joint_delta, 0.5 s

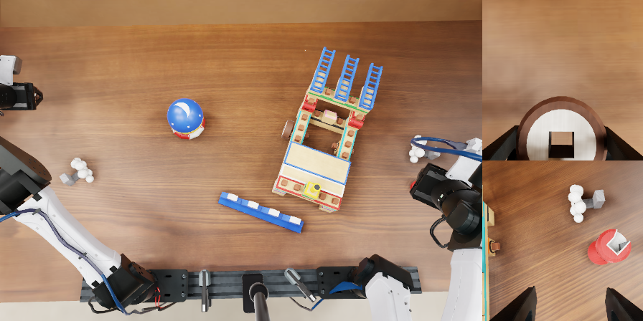R joints -30 48 47 -53 -1 -2, 202 -362 193, 51 -27 -82, -46 -89 1, 48. L joints 41 149 133 -51 19 39, 484 590 54, 50 -2 -87, -3 -100 0, 51. Camera 61 29 780, 30 -1 -95, -2 -100 0

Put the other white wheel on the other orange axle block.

R541501490542482490528 L471463456521524465459
